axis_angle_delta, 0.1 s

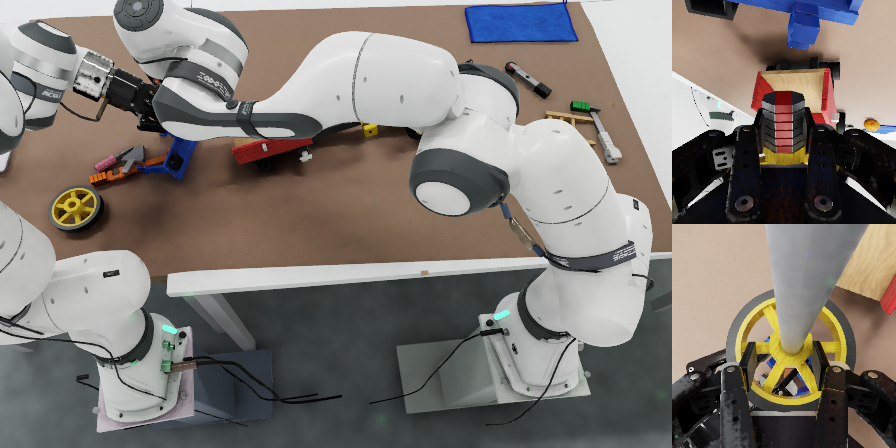R 422 274 173, 34 7 -94, -81 -48 -33, 49. L 422 299 123, -17 -82 -55, 99 -13 -10, 33. Camera -235 17 914, 44 -3 -90, -6 -100 0

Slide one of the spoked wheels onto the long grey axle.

right position: -1.4 -1.4 6.1; rotation: -0.46 0.67 -0.57 0.8; gripper: 5.8
left position: 0.1 0.1 -0.5; rotation: 0.07 0.59 0.80 0.2; gripper: 0.0
